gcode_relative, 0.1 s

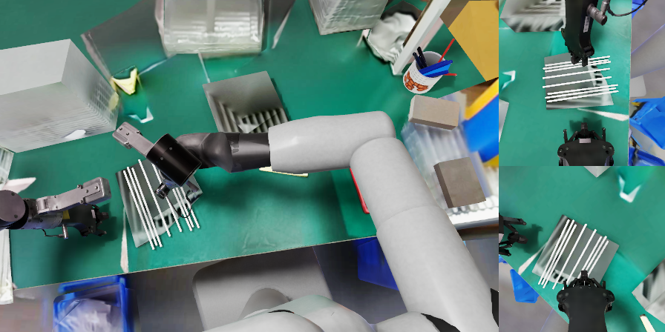R 400 96 48, 16 25 -96, 53 -84 -13, 0. L 384 274 44, -1 -34 -94, -100 2 0, 0. Camera 142 -52 860, 28 -5 -96, -34 -94 -5

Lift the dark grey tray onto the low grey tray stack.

T1 G91 G1 X0.5 Y-4.6 Z0.0 A0.0 B-0.5 C3.9 S0.0
